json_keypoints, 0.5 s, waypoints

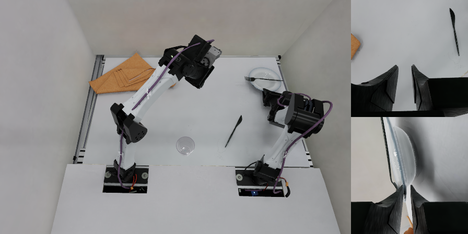R 458 -410 39, 92 -15 -37, -36 8 -93, 10. L 334 -25 272, 45 -44 -78, -70 -72 1, 26. Camera -173 49 929, 46 3 -89, 2 -100 -2
{"right": {"points": [347.5, -391.9, 83.0, 463.1, -411.3, 53.0, 452.1, -409.0, 24.7]}, "left": {"points": [280.2, 28.3, 365.0, 317.9, -41.3, 272.0, 349.8, -8.7, 271.7]}}

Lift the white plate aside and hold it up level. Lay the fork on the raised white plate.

{"right": {"points": [349.0, -395.1, 67.6, 464.7, -412.8, 39.5, 458.6, -411.8, 20.5]}, "left": {"points": [281.7, 27.7, 362.7, 318.5, -41.7, 269.0, 351.3, -8.1, 268.8]}}
